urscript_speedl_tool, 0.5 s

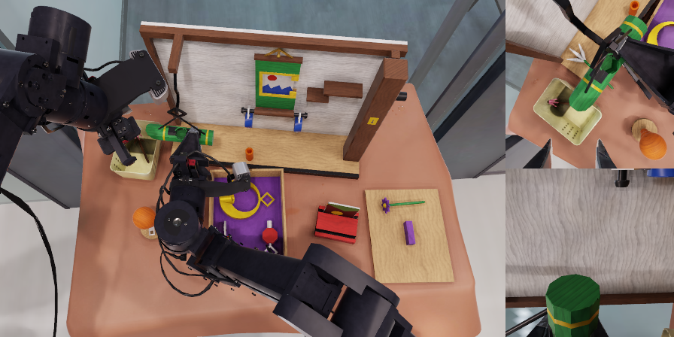R -109 653 314, 4 3 100, -3 100 -3, 27. L -194 565 300, 22 92 32, 51 17 -85, 27. Camera 813, -1 93 37, 100 1 0

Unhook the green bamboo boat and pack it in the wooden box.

speedl(in_tool([0.000, 0.004, 0.008, 0.00, 0.00, 0.00]), a=5) # right
rq_move(255) # right
speedl(in_tool([0.000, 0.000, 0.000, 0.00, 0.00, 0.00]), a=5) # left
rq_move(170) # left
